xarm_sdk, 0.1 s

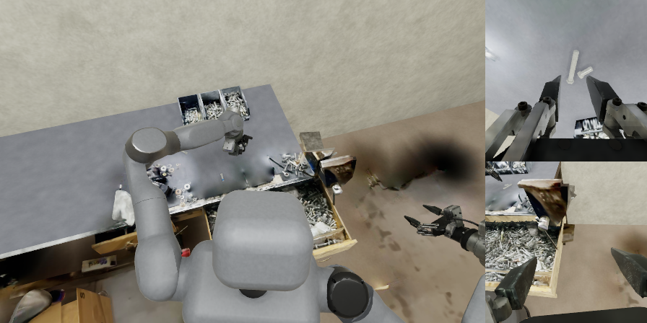R 304 -565 233, 69 41 -59, 51 -86 0, 88. L 656 60 59, 32 -15 -94, 21 98 -8, 31. Camera -120 31 1181, 52 1 -85, 6 -100 2
right.set_servo_cartesian([303.6, -565.4, 232.5, -179.7, -53.6, 30.6])
right.set_gripper_position(850)
left.set_servo_cartesian([655.7, 59.8, 59.4, -175.0, 20.1, 169.8])
left.set_gripper_position(294)

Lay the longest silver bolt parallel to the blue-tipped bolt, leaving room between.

left.set_servo_cartesian([660.5, 59.9, 57.4, -177.1, 22.1, 166.6])
left.set_gripper_position(298)
